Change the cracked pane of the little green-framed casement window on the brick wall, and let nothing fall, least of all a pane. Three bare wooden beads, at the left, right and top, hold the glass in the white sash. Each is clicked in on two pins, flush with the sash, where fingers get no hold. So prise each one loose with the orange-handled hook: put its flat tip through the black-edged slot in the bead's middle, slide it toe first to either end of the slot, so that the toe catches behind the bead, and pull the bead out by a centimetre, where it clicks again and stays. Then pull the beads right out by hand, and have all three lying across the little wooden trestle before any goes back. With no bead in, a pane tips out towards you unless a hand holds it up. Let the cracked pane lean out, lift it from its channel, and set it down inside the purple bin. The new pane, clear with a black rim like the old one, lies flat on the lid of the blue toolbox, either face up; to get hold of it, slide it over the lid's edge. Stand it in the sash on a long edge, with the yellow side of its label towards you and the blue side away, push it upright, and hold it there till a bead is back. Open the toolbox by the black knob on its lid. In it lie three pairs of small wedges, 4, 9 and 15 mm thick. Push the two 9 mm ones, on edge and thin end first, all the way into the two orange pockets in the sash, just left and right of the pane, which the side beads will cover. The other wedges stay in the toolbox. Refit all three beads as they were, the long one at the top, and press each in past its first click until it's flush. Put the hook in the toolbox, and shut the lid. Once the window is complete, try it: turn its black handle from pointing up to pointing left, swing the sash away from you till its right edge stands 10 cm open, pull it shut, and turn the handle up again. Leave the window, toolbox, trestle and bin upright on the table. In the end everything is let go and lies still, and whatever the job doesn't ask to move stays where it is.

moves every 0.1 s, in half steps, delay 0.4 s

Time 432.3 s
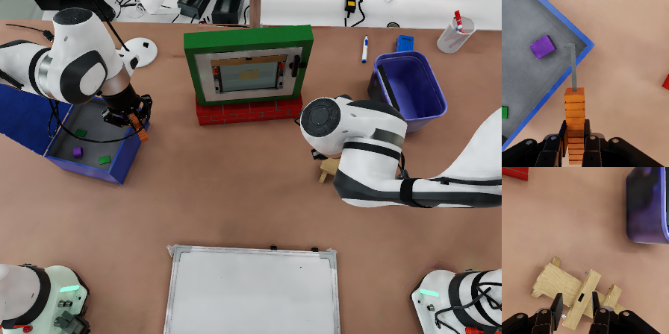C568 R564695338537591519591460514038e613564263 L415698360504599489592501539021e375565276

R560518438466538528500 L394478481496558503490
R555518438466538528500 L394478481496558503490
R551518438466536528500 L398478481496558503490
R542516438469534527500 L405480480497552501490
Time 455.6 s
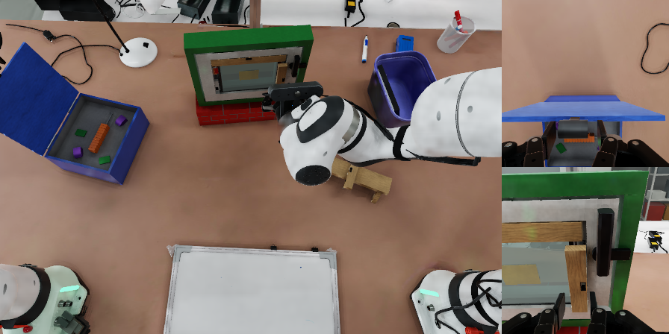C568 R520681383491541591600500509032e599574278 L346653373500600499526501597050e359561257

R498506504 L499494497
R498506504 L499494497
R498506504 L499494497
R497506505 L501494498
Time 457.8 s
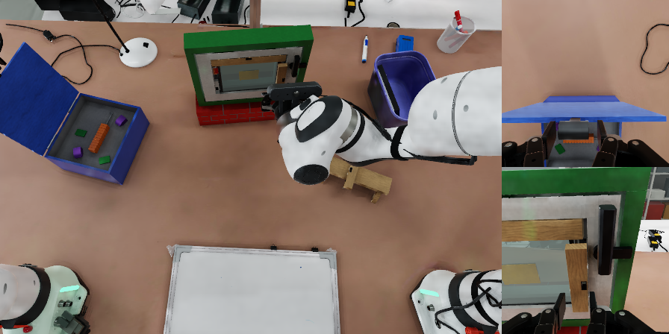C568 R520682384492541591600501509016e598575279 L346653373500600500526500597050e359561256

hold
hold
hold
hold
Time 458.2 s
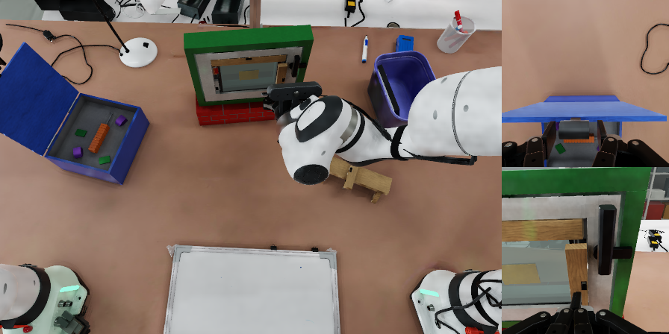C568 R520682384492541591600501509000e598575279 L346653373500600500526500597050e359561256

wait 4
R501498507
R500498513
R499498520
R497500523
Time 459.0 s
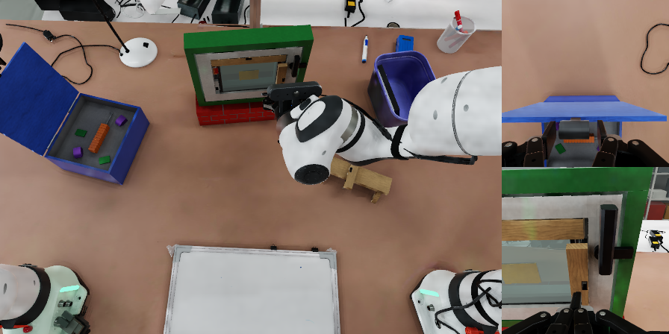C568 R520682384491541591600500510000e598575279 L346653373500600500526500597050e359561256

R494502526
R491506527
R490508529
R490512529
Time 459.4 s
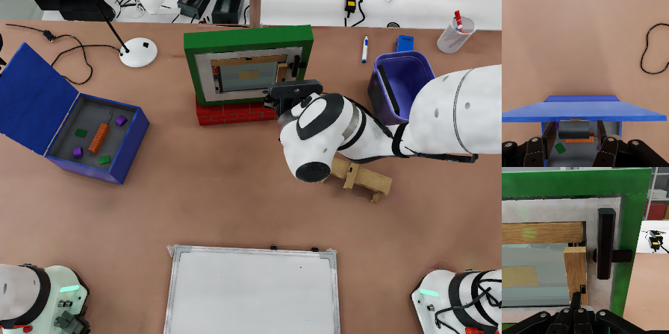C568 R521681386491541591600501510000e598575280 L346653373500600500526500597050e359561256

R489514530
R488514532
R488514532
R490514538
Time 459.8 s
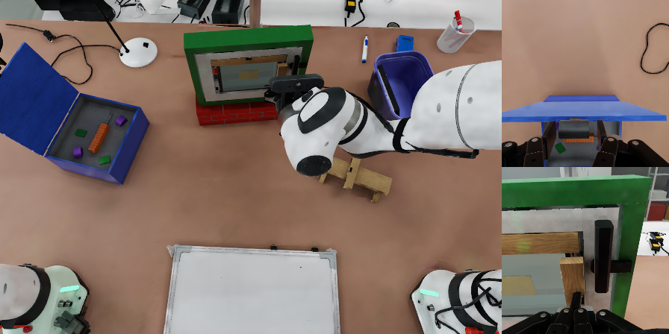C568 R521680389491541591600501510000e599575280 L346653373500600500526500597050e359561256

R490514538
R489514544
R488514541
R488514537
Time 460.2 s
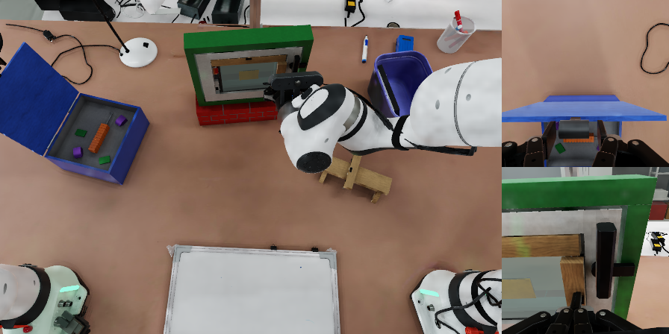C568 R520680390490541591599501510000e598576281 L346653373500600500526500597050e359561256

R488514537
R488514537
R488512537
R488512537
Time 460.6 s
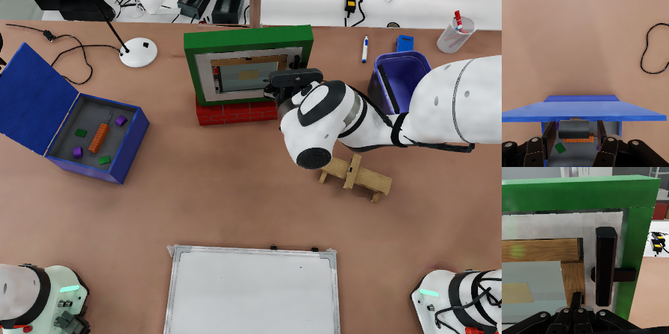C568 R520680392490541591599501510000e598576282 L346653373500600500526500597050e359561256

R488512537
R488512537
R488512537
R488512537
R493502510501502498538 L498500499500500500460
R497490483501502498538 L497500496500500500460
R500482464500502500537 L498500495500500500460
R512476439494504499525 L498500499502500501467
R526476412487506500513 L498500499502500501467
R535476403484506501500 L498500499502500501467
R552490405472510502500
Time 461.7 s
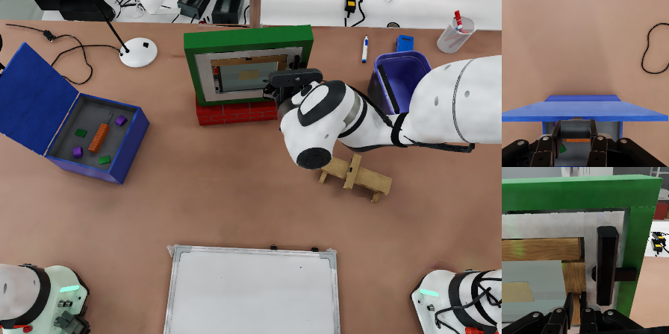C568 R520680391490541590599501511025e599575281 L346653372500600499526501597033e359561256

R566506412462512504500
R569520425458514504500 L527498491
R571526439457514505500 L555496483
R563526453462512504500 L572496477
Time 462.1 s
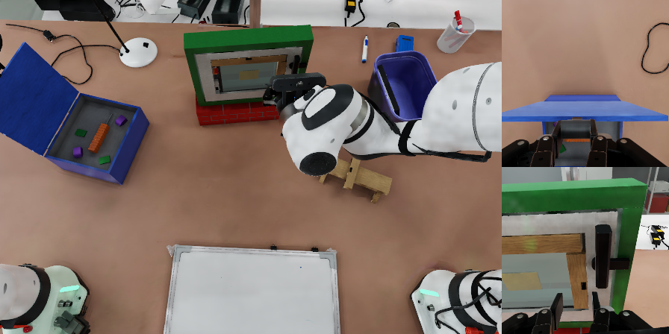C568 R522677381490548587600503509038e603572276 L346653372500600499526501597033e359561256

R559528453462512504500 L588500472
R557530452461512503500 L595506471
R550528453464512505500 L588510472
R553526452464512505500 L589518473
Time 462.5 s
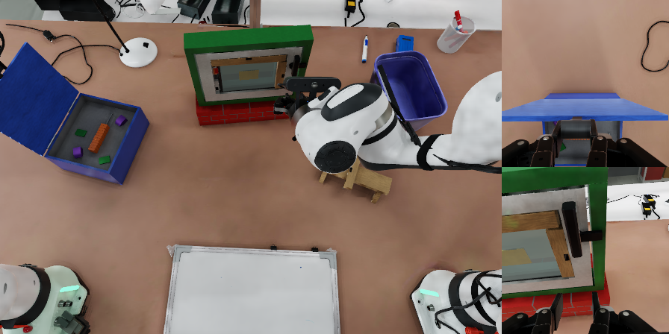C568 R530680372493565576600507503038e609568271 L350653371500600500526500597033e359561254

R556526450462512504500 L590524471
R553524452465512503500 L582526474
R554524451464510505500 L585534473
R555526447462512505500 L585542473
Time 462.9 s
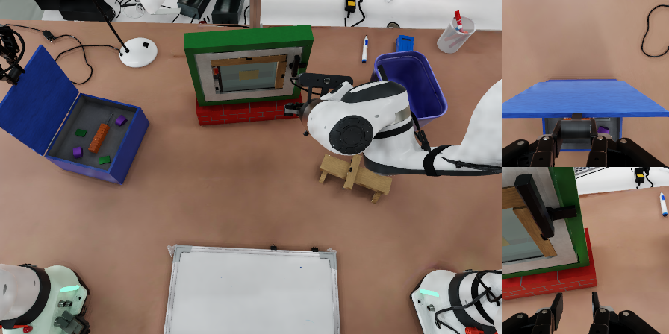C568 R536684367494578563599510497038e612566269 L363653368500600500526500597033e361561250

R550526449464510505500 L577542476
R552528445464510505500 L577550476
R551528443462510504500 L575558475
R548528444465510503500 L567556477
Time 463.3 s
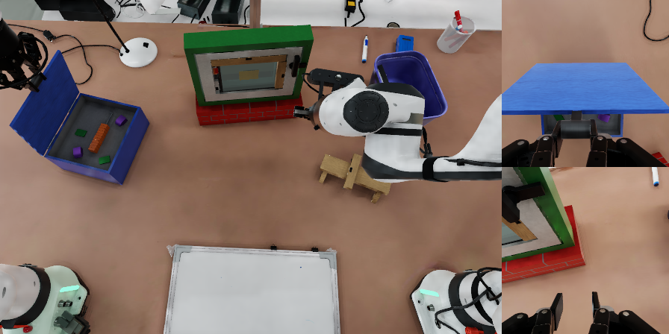C568 R542687362495588548599511490038e615565267 L375656364500600500526500597033e362561249

R552528441462510501500 L567564477
R552528436459510502500 L567572477
R546526438462508501500 L560572478
R546526438459508502500 L560580478
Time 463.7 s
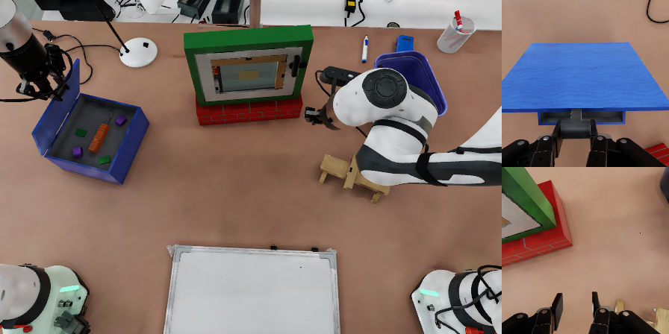C568 R549691358493594532598513484038e617564265 L387661361500600501526499596033e363560249

R546526434456510503500 L557588479
R542524438458508504500 L550586480495498502490
R541522440458508504500 L546594483495498502490
R540522442457510505500 L542600483495498502490
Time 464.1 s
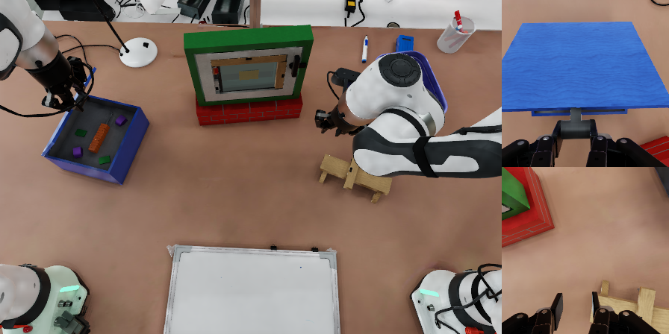C568 R555695353493598516597511478038e618564265 L395669359500600502527498596033e364560250

R532520444459508506500 L537596485495498502490
R533522443456510507500 L531602487495498502490
R534526441452510507500 L529608487495498502490
R526526448456508507500 L519594489495498502490
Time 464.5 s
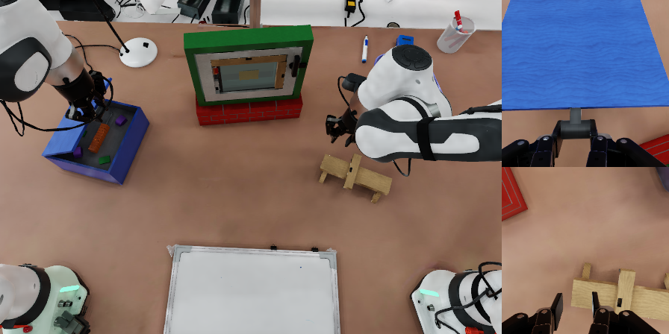C568 R563699346492600499596508472038e619564265 L403679357500600502527498596033e366561255

R525530450454508508500 L513592491495498502490
R521532453454508508500 L508584493495498502490
R516530454457508510500 L504574493495498502490
R503522468467506508500 L501568494495498502490
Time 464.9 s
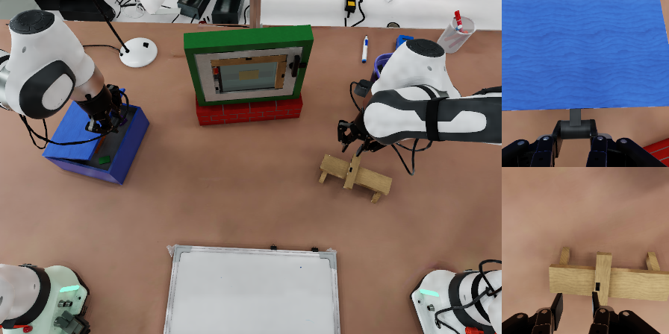C568 R571701340489598482594504466038e620564267 L409691356501600502527498596033e369561261

R489514477479504507500 L498562495494498504490
R480506481484502505500 L496558496494498504490
R476500481488502505500 L494548495496498504490
R477498479488500505500 L493544496496498504490
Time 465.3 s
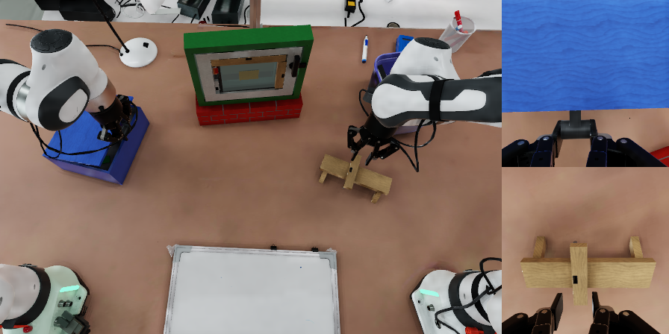C568 R577705335486593467593500462038e620565271 L411699355501600502527498596033e371562267

R477498479488500505500 L491540496496498504490
R479500483491500504500 L491538496496498504490
R485504490494500504500 L490538497496498504490
R491506496 L490540497496498504490
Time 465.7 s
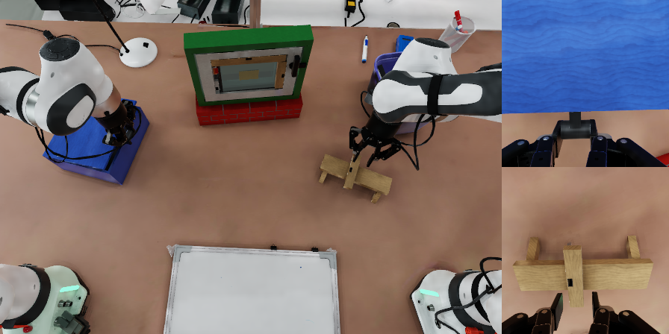C568 R577705335486592464592500461038e620566273 L411704355502600502527498596033e372563271

R496504498 L490540497496498504490
L490536497496498504490
L490530497
L490526497
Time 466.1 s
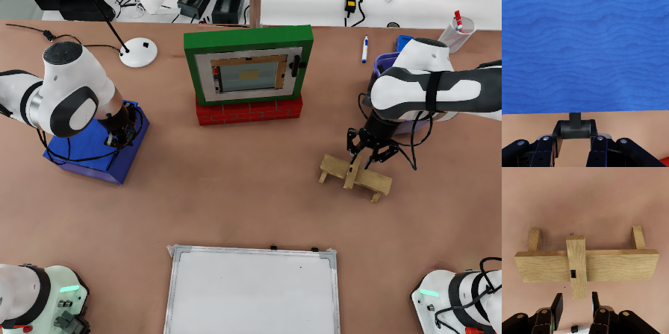C568 R575705333483590461592500461038e619566274 L412706355502600501527498596033e373564273

L490522497
L490522497
L490522497
L490520497
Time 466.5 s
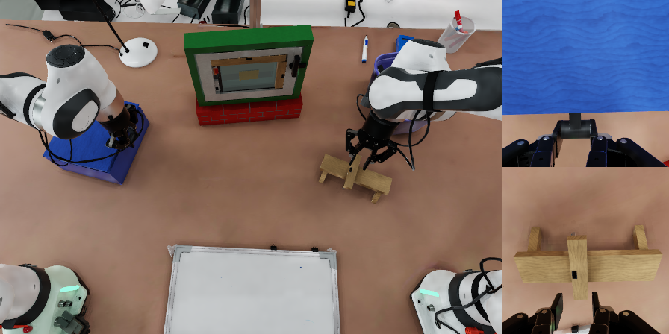C568 R574706333483590460592500461038e619567275 L412708355502600501527498596033e374564274

L490516497
L490512497
L490510497
L490508497
L490508497
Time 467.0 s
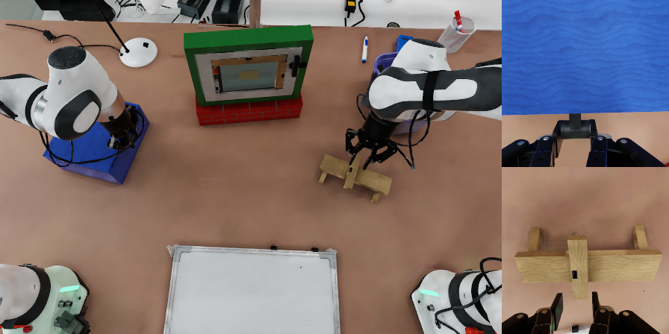C568 R574706333483590460592500461038e619567275 L412709355502600501527499596033e374565275

R501516498503500499506 L490510497
R502530496503500499506 L493512496
R502538496503502499506 L493512496
R501546498 L493514496
R502550501 L496514496
R501548503 L496514496
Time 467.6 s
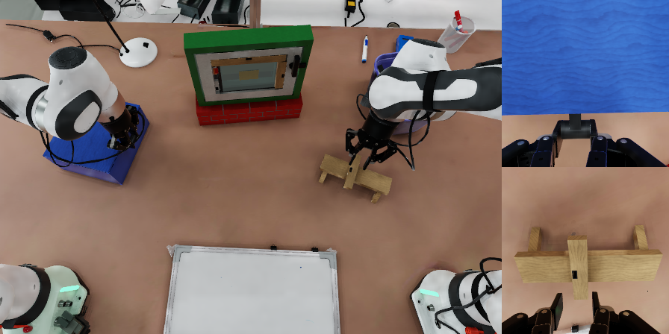C568 R574706333484590460592500462044e619567275 L412710355502600501527499596033e374565276

R500546504 L496514496
R500542504 L496512496
R497536505 L496510496
R497534505 L496510496
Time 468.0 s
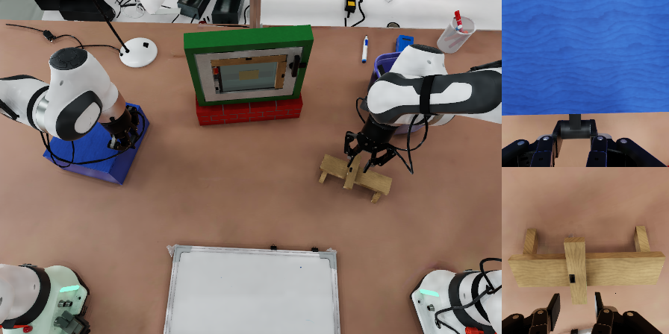C568 R575710332483590461592500461044e618568276 L412710355502600501527499596033e374565276

R497534505 L496510496
R497530505 L496510496
R497526505 L496510496
R497522505 L496510496
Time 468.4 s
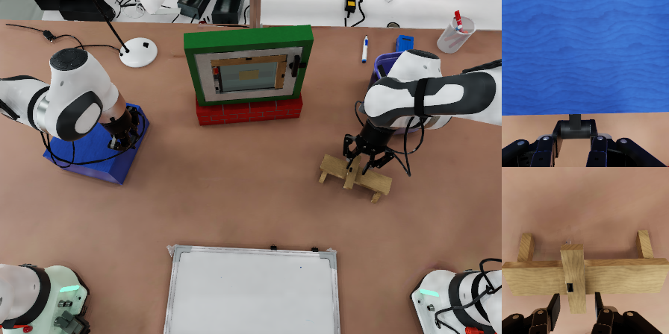C568 R575713332483590460592500461044e617569279 L412710355502600501527499596033e374565276

R496520504 L496510496
R496518503 L496510496
R497512501 L496510496
R497506501 L496510496
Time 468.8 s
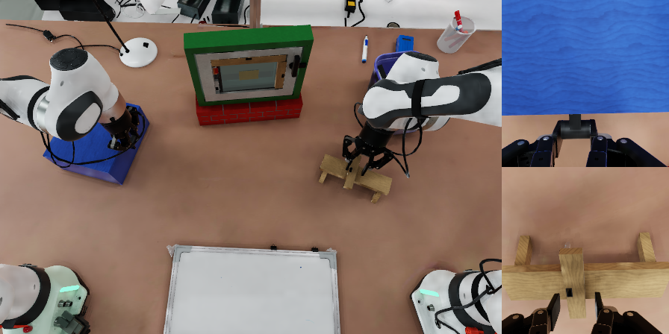C568 R575715332483590461592500461044e617569280 L412710355502600501527499596033e374565276

L496510496
L496510496
R501496503 L496510496
R501496503 L496510496
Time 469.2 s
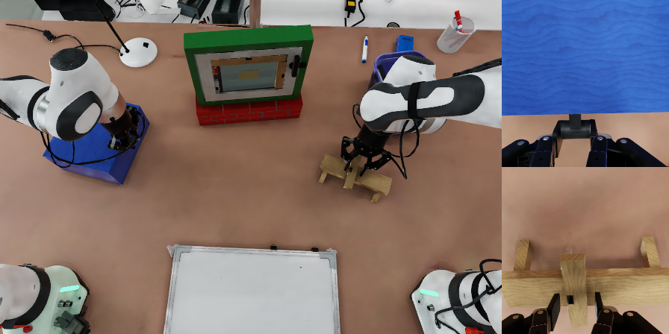C568 R574717332484591461592500461044e616570281 L412710355502600501527499596033e374565276

R501496503 L496510496
R502496501 L496510496
L496510496
L496510496
L496510496
L496510496
L496510496
L496510496
L496510496
L496510496
L496510496
L496510496
L496510496
L496510496
L496510496
L496510496
L496510496
L496510496
L496510496
L496510496
L496510496
L496510496
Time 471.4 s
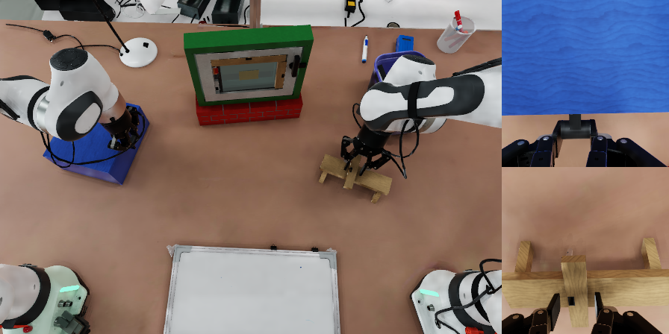C568 R574717333483591462592500461044e616570281 L412710355502600501527499596033e374565276

R500500500500498500460 L496510496498498504517
R500500500500500500460 L496510496498498504517
R500500500500500500460 L496510496498498504517
R500500500500500500472 L497508496500500504510
R500500500500500500476 L505504503
R500500500500500500476 L510498503
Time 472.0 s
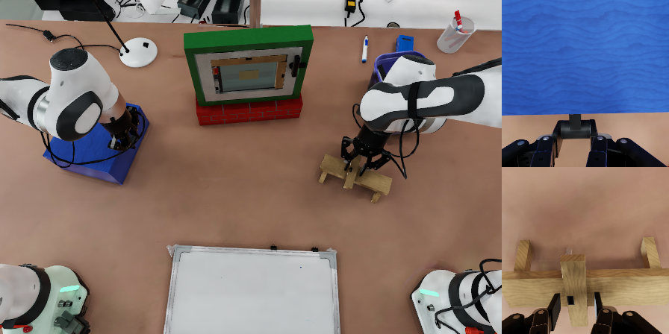C568 R575717333483591461592500461028e616570281 L411711354502600500526499597040e374565277

R500500500500500500476 L511496505
L507496508
L503496508
L500496509
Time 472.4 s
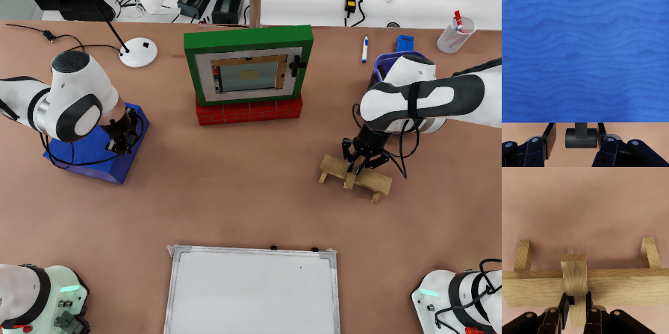C568 R575717333483591461592500461023e616570281 L410712353500600499526501597050e374565277

L499498506
hold
hold
R500476500 L500472500
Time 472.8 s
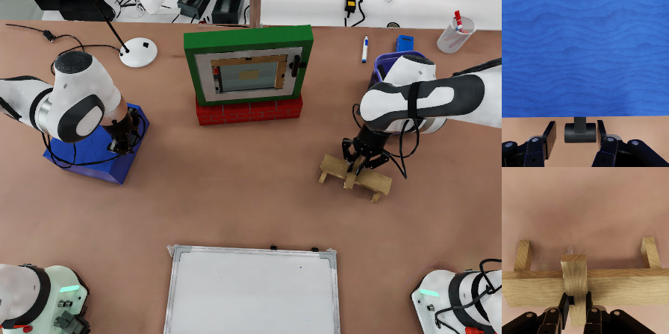C568 R574717332483591461592500461023e616570281 L411712354500600500526500597050e375565277

R500454500 L500444500
R491426504505498498490 L493412496
R482406509511498496490 L484386488
R453402519526496493490 L452376471
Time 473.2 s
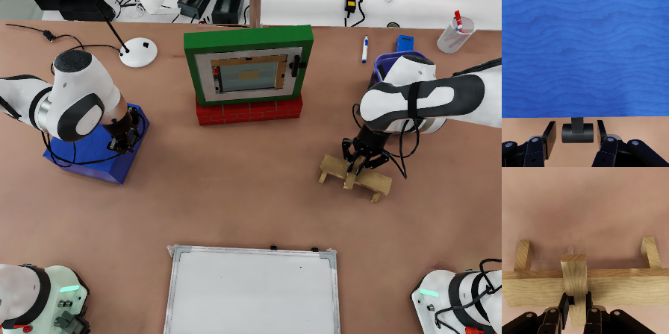C568 R574716332483591461592500461023e617569280 L411711354500600500526500597050e374565276

R429406525537492489490 L419378457
R419424524541492489490 L403398447
R417442523541492489490 L396418439
R425458525541492489490 L401436438
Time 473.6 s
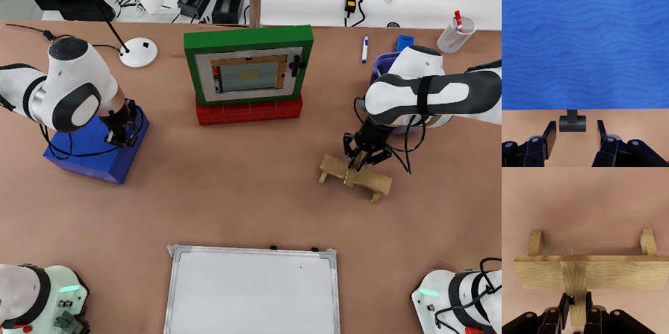C568 R572705334482592464592503462023e618567274 L410701356499600500525500597050e372563270

R451476522529496492490 L431456446
R452478525529496492490 L434458449
R448474528530496493490 L432458448
R437466533535496493490 L421452447
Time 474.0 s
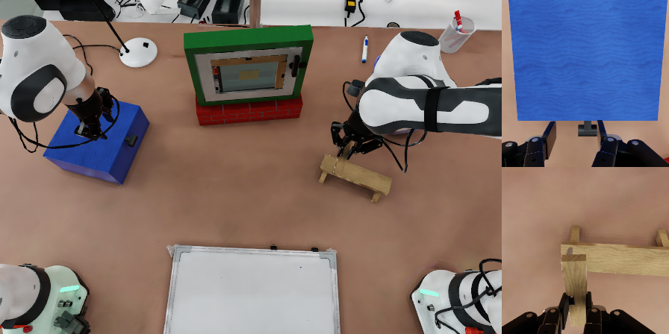C568 R559694337487598482595506468023e620563264 L397688353498600500525500597050e366561256

R444470523527496495490 L435458456
R437466524529496496490 L431454455
R434464530531496495490 L428452451
R424462536534496495490 L418450448
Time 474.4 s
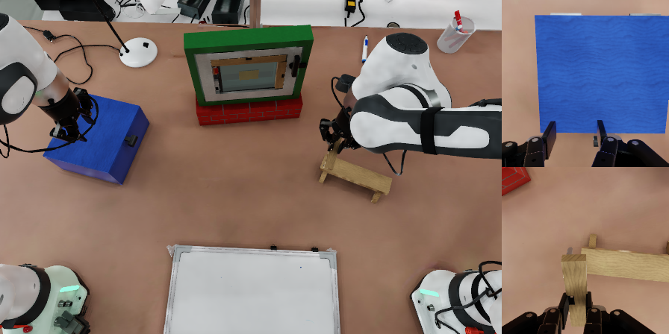C568 R553690340491599495596507472023e619563261 L387683349499600500524501597050e362561247

R435470528526496497490 L436458455
R423470529528494498490 L459470462
R417470537535494497490 L482484469
R417474537535494497490 L495494473
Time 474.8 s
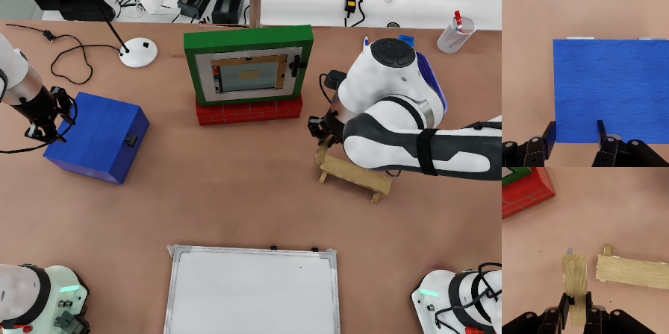C568 R545685342494599509597508476023e619562259 L377678345499600499524501597050e360562239

R401480533537492498490 L498496477
R390486537537492498490 L497496479
R397494536531492500490 L498494481
R390502537531492500490 L498492486
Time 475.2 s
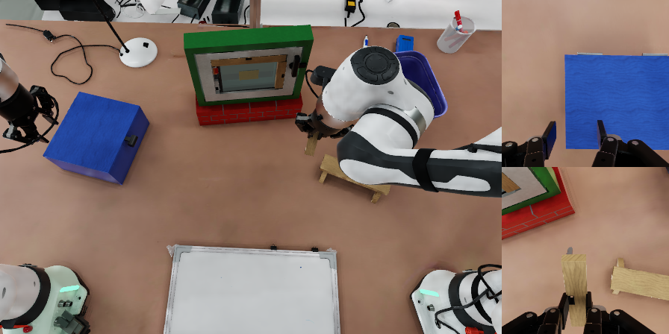C568 R538680345496597524598509480023e618562258 L373675343500600500524500597050e358563233

R384506540534490499490 L498494490
R395508537531492500490 L500496496
R386514535531490500490
R383516538535490497490
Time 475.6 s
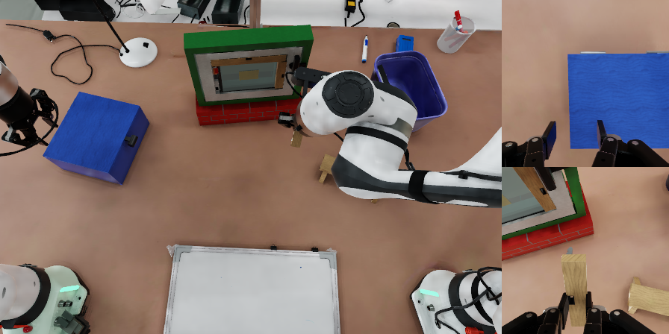C568 R527676349498591541599509486023e615563260 L372675341500600500526500597050e358563231

R397516536530492497490 L503502504
R393522536533492496490 L503502504
R389524539537492498490 L503502504
R399524537532494498490 L503502504
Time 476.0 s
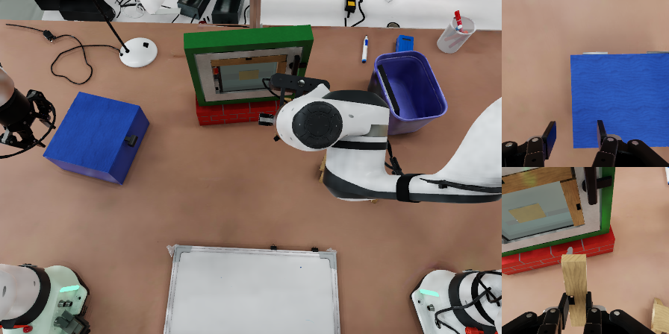C568 R516675353496583556599509493023e609566265 L372674340499600501526499596050e358564229

R393530536535492497490 L503502504
R387532538538490496490 L503502504
R396530533535492497490 L503502504
R390534532535490497490 L503502504
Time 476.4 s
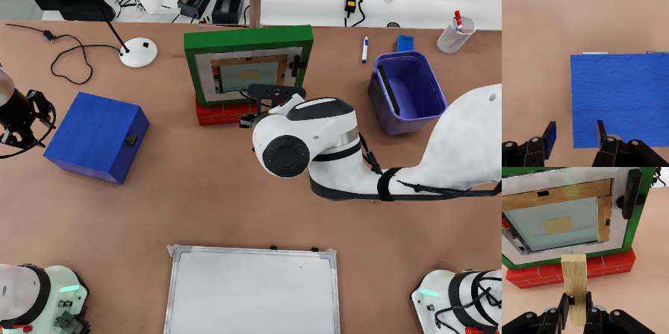C568 R505676356496572569600507498023e601570270 L372674340499600501526499596050e358564229

R386534535539490497490 L503502504
R397530532534490499490 L503502504
R407532539530492499490 L503502504
R420528545522492500490 L503502504
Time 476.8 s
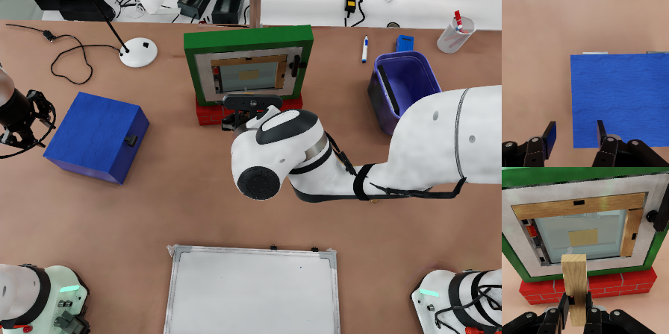C568 R494677360495559580600504503023e592576274 L372674340499600501526499596050e358564229

R432524551520494501490 L503502504
R442522545515494501490 L502500505
R453520537511496501490 L500500504
R459520529508496502490
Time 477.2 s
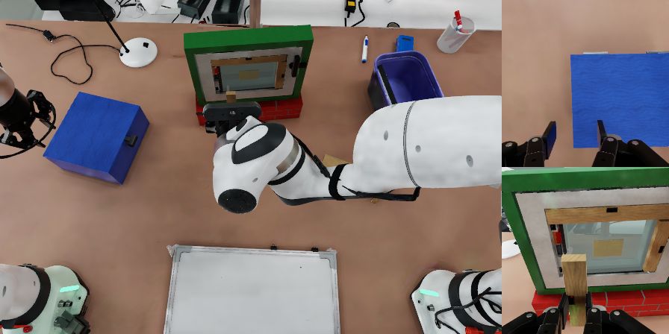C568 R484679365493547588600501507023e584583277 L372674340500600501526500596050e358564229

R463518524506496501490
R467518522506494501490
R468520520506494501490
R468522520504494500490
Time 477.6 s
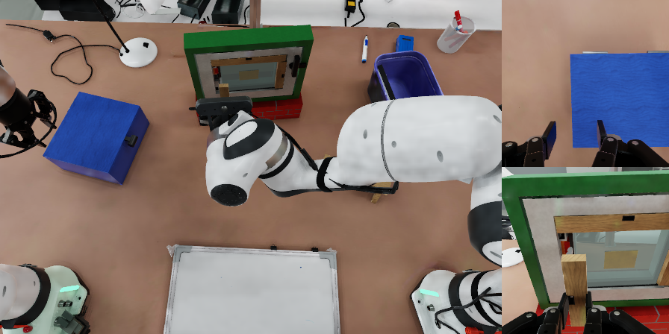C568 R481679372493544590600501507023e580587279 L372674341500600500526500597050e358564230

R468524520504494500490
R468524515503492499490
R469526509503492499490
R469526505503492499490
